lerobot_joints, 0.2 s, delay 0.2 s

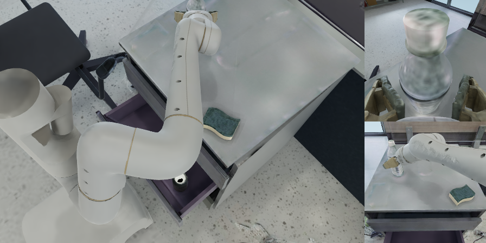R joints -4 14 46 86 2 29 -15, 606 122 95, 54 64 -55, 76 -65 0, 115. Camera 72 -465 947, 26 33 -91, 78 -63 0
{"j1.pos": -3.6, "j2.pos": 13.6, "j3.pos": 46.1, "j4.pos": 85.5, "j5.pos": 1.6, "j6.pos": 29.1, "j7.pos": -14.8, "grip.pos": 68}

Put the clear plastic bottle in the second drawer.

{"j1.pos": -3.7, "j2.pos": 13.6, "j3.pos": 46.0, "j4.pos": 85.4, "j5.pos": 1.7, "j6.pos": 29.2, "j7.pos": -15.1, "grip.pos": 35}
